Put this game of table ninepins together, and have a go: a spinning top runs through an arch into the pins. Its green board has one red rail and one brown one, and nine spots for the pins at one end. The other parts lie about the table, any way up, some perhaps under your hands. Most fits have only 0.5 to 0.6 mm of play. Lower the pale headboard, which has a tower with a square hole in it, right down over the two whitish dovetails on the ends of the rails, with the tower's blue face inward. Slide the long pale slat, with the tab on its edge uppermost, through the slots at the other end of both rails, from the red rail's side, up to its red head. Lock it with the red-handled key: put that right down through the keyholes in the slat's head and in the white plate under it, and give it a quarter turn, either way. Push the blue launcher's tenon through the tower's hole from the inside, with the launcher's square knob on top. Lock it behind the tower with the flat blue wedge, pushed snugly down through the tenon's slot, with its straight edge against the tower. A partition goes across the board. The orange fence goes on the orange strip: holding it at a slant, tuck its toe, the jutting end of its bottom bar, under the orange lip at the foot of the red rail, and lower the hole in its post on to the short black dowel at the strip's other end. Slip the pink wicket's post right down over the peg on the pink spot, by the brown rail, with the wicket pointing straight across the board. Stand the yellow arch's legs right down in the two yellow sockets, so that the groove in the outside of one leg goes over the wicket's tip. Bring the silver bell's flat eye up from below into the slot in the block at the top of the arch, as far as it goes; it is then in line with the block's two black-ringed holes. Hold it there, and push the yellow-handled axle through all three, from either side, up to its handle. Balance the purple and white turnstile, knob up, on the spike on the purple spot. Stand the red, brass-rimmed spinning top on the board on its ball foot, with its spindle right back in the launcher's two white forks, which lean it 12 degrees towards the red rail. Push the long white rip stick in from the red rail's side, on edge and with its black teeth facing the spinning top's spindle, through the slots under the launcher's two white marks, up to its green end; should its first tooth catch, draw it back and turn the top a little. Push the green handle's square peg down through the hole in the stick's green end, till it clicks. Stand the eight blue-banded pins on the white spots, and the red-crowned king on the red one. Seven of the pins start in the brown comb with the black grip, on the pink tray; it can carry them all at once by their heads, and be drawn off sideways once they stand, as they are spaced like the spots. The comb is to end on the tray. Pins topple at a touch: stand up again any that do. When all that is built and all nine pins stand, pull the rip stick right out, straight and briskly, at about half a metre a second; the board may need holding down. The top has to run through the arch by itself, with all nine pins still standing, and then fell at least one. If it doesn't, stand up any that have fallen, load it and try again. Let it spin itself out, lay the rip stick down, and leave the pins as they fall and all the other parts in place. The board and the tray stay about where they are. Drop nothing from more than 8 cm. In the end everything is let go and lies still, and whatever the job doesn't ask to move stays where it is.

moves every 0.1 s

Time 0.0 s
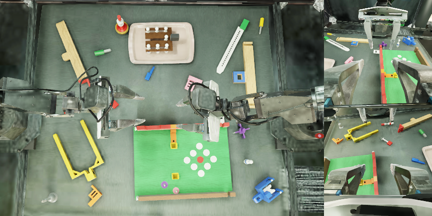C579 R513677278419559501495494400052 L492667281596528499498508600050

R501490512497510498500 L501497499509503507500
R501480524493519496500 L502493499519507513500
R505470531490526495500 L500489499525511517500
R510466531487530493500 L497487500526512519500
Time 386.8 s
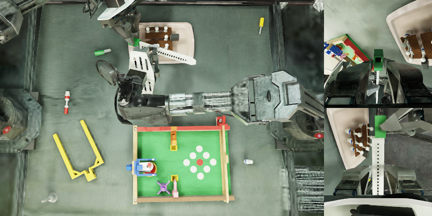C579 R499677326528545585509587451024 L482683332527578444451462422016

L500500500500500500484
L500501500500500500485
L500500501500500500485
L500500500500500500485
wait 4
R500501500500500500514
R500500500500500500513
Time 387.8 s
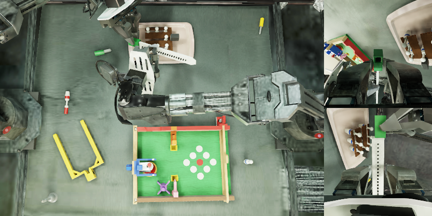C579 R499677326528545585509587451029 L482683332527578444451462422015

R500501500500500500511
hold
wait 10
R496494489
R493489477
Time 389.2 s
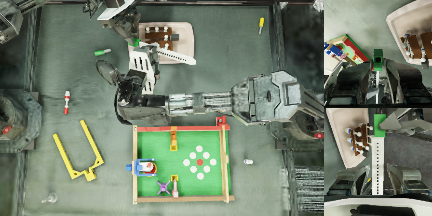C579 R499676325528545585508587451035 L482683332527578444451462422015

R493473465498501506500
R496462458496503510500
R513457466493510517500 L503509494502506500490
R528455476491516523500 L505518489505512499490
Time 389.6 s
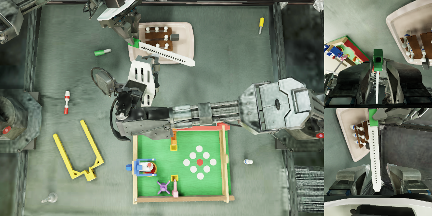C579 R501665313528553580493584446035 L482684331525579445448463423015

R538457482489519526500 L508521484508517498490
R543462484488520525500 L509520483509518497490
R546466482488520524500 L509518484509518497490
R547468481488520523500 L508517485509518497490
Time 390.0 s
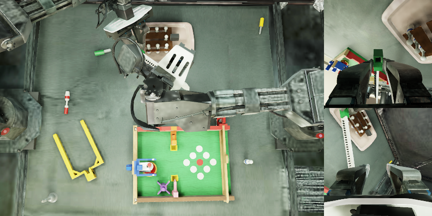C579 R516650307526572564453567443035 L485690326517584449430474433015

R548472479487520521500 L508517485509518497490
R549476478487520520500 L508516485509518497490
R549481477486521518500 L507516485509519497490
R550483476486521518500 L507516484508519497490
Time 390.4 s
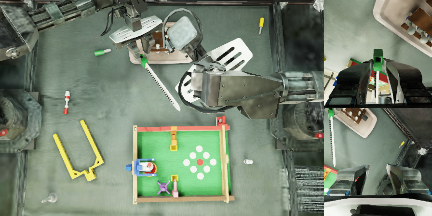C579 R534640300519587545423542452035 L488694321510589456415485449015

R550487475486521516500 L507515484508519497490
R550490473485520514500 L507515484508519497490
R550494472484520512500 L507514483508519498490
R549496472484520511500 L507514482508519498490
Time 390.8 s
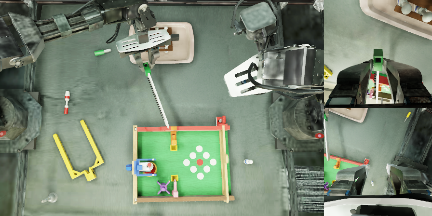C579 R554634291509596525406516471035 L490697316505593463405492469015

R548500471484520509500 L508508482509520496490
R545502471484519508500 L509503482509520494490
R536505472485516506500 L508502478508518495490
R528505474487514504500 L507501474507516496490
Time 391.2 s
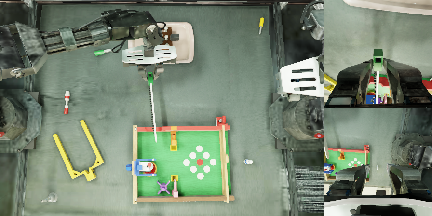C579 R571632282498600506400499494035 L493700309501596471400499491015

R514506484492508500500 L505500475505510497490
R502507492496502497500 L503499478503505498490
R495507497498499496500 L502498488502502498490
R494507498498499496500 L501498496
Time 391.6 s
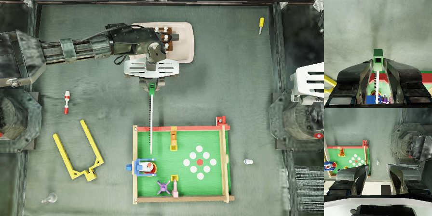C579 R575632279496600502400496499035 L494701302501596474400500499015

R493506499499498496500 L501498501
R493507499499498496500 L501498501
R494505499499499496500 L501497502
R496504499 L501497501
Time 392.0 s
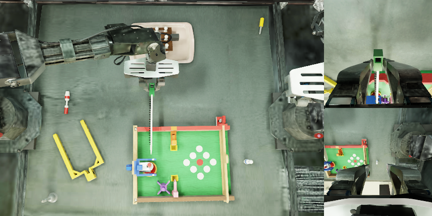C579 R573633279499600501400499499035 L494700302501597474400501499015

R498501500 L501498501
hold
hold
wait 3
L500499500499498499490
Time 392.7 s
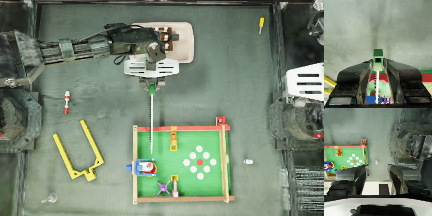C579 R573633279501600500400501499035 L494700302502597475400501498015

L499499501497497498490
L500499497498498499490
L500500496
L500500494
